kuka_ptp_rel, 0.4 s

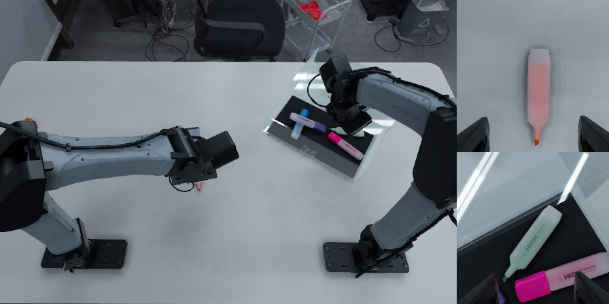R joints 13 101 70 -50 30 71, 356 -353 97, 25 -46 -85, -87 -49 1, 56. L joints -63 100 67 -50 -24 -73, 212 87 76, 40 9 -91, 20 -98 -1, 64. Camera -91 -9 733, 47 0 -88, 1 -100 0

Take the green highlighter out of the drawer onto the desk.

R: PTP_REL {A1 -0.67, A2 -0.95, A3 -7.37, A4 10.58, A5 0.93, A6 -7.35}
R: GRIP(81.6)
L: PTP_REL {A1 1.22, A2 2.01, A3 -2.60, A4 5.91, A5 0.33, A6 2.72}
L: GRIP(63.6)
